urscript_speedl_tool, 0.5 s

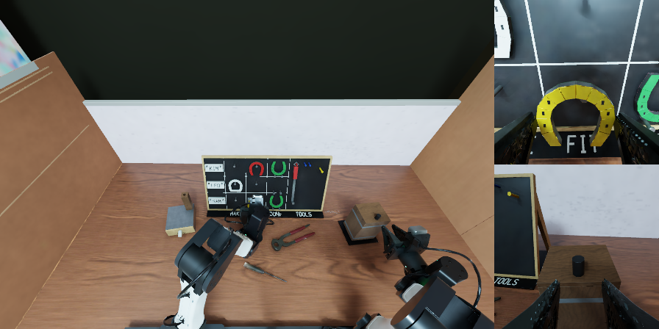R 474 660 324, -10 9 99, 100 1 10, 35. L 18 761 485, 2 38 92, 100 3 -4, 61. Camera 849, -1 72 70, 100 2 0

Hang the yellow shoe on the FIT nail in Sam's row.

speedl(in_tool([0.000, 0.000, 0.000, 0.00, 0.00, 0.00]), a=5) # right
rq_move(158) # right
speedl(in_tool([-0.003, 0.000, 0.000, -0.01, 0.00, 0.00]), a=5) # left
rq_move(198) # left
